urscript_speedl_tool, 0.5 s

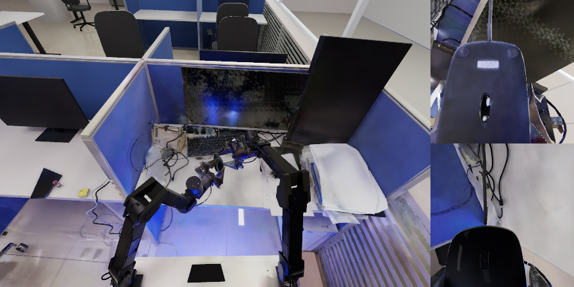R 48 719 580, -84 53 12, 50 84 -23, 59. L 42 713 546, 58 -12 80, -48 -85 22, 60. Camera 893, 2 72 69, 100 -3 0

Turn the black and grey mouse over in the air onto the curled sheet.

speedl(in_tool([0.001, 0.002, 0.000, -0.01, 0.00, 0.00]), a=5) # right
rq_move(168) # right
speedl(in_tool([0.000, 0.001, 0.000, 0.00, 0.00, 0.00]), a=5) # left
rq_move(0) # left
